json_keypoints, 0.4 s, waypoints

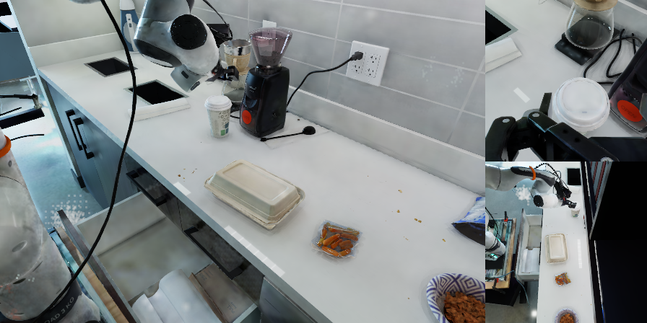R 623 236 216, 61 52 -60, 66 -75 1, 89. Camera 32 -481 576, 57 58 -58, 71 -70 0
{"arm": {"points": [550.1, 173.5, 288.6, 587.1, 276.8, 215.7, 658.3, 194.8, 216.7]}}

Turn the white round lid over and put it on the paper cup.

{"arm": {"points": [546.6, 171.4, 285.1, 582.0, 274.4, 210.9, 653.2, 192.4, 210.6]}}
